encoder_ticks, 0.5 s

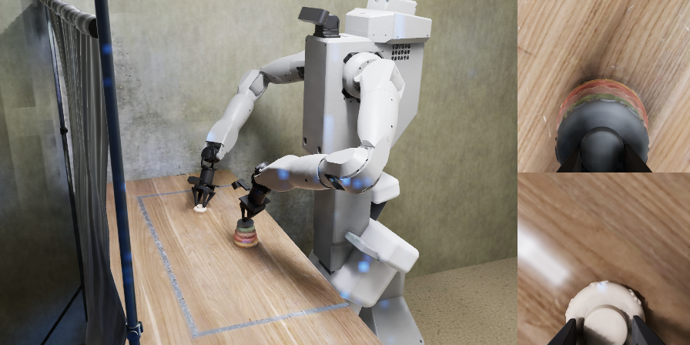R joints -48 -67 89 100 -65 -31 0, 498 -293 32, 33 29 -90, 65 -76 0, 33. L joints 56 51 -97 -118 70 45 -18, 406 44 103, 22 -38 -90, -87 -49 -1, 26. Camera 951 1708 915, -31 -89 -34, -94 33 0
1501,1284,3065,3185,1311,1700,2043,33,2688,2625,945,709,2843,2559,1848,26

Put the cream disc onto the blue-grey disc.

1500,1282,3065,3185,1312,1701,2046,21,2687,2624,944,710,2842,2558,1849,40
